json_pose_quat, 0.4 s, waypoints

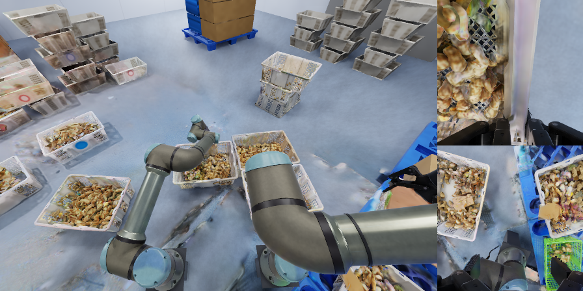R 111 -527 745, -6 19 -98, -94 -34 -1, 88. L 852 36 156, 2 -36 -93, 100 7 -1, 17. Camera -41 8 1238, 63 -1 -78, -3 -100 -1
{"right": {"position": [0.111, -0.527, 0.745], "rotation": [0.060, -0.814, 0.572, 0.080], "gripper": 0.088}, "left": {"position": [0.852, 0.036, 0.156], "rotation": [0.132, 0.668, 0.721, -0.129], "gripper": 0.017}}

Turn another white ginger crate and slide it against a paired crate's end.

{"right": {"gripper": 0.087}, "left": {"position": [0.850, 0.035, 0.164], "rotation": [0.132, 0.668, 0.721, -0.131], "gripper": 0.000}}
